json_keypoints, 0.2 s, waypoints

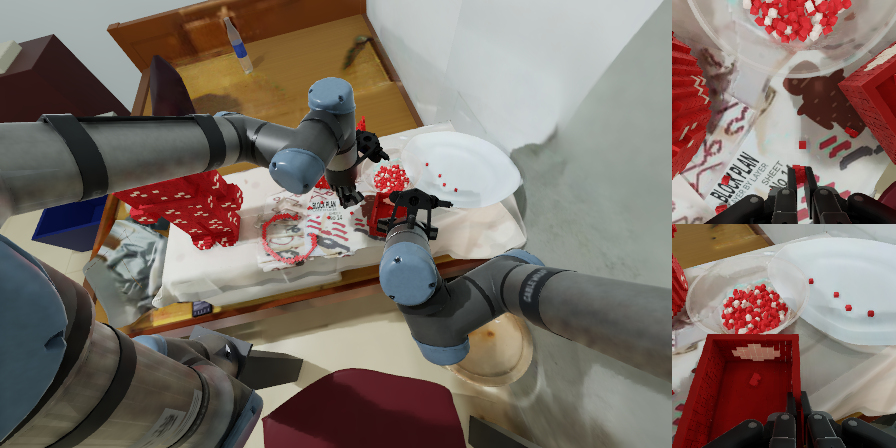R 442 24 69, 68 4 -74, 4 -100 -2, 7. L 466 186 64, -4 2 -100, -58 -81 0, 11. Camera 121 27 654, 42 25 -88, 27 -95 -14
{"right": {"points": [361.3, 19.1, 157.6, 441.9, 37.5, 69.6, 443.0, 10.7, 69.1]}, "left": {"points": [471.1, 183.4, 184.3, 457.5, 174.0, 64.5, 475.3, 198.8, 64.4]}}

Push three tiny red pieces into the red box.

{"right": {"points": [361.4, 19.3, 157.7, 441.9, 34.2, 69.4, 442.8, 14.2, 69.0]}, "left": {"points": [471.3, 182.7, 187.8, 461.0, 177.6, 67.9, 472.4, 194.0, 67.9]}}
